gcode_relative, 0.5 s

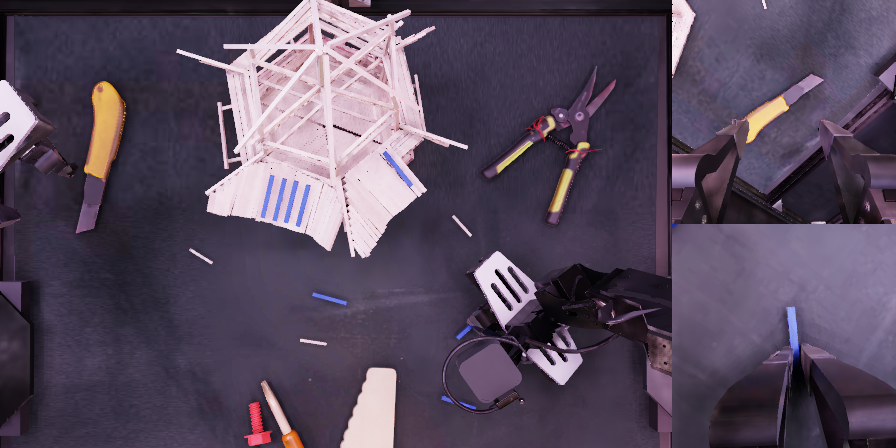R 34 -171 14, -25 35 -90, 79 61 1, 3. L 188 273 196, -1 -2 -100, -64 77 -1, 56. Camera 146 -8 698, 2 1 -100, -1 -100 -1

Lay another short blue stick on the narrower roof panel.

T1 G91 G1 X8.6 Y8.4 Z28.4 A1.8 B-0.6 C-1.8 S1.0
T2 G91 G1 X0.0 Y0.0 Z0.0 A0.0 B0.0 C0.0 S57.3
